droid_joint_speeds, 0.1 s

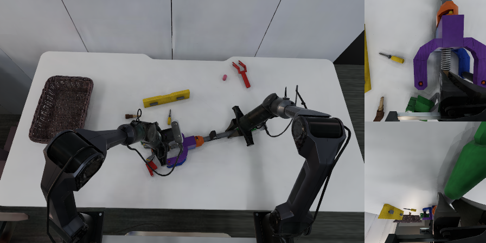R joints -2 124 -68 36 53 46, 336 -207 21, -12 52 -85, -97 -26 -1, 21. L joints -37 114 -56 -25 24 61, 270 51 34, 7 -28 -96, -97 -24 0, 10. Camera -9 15 903, 41 -3 -91, -1 -100 3

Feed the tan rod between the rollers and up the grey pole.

[0.00, -0.01, 0.00, 0.00, 0.00, 0.00, 1.00, 0.00, 0.00, 0.00, -0.01, 0.00, 0.01, 0.90]
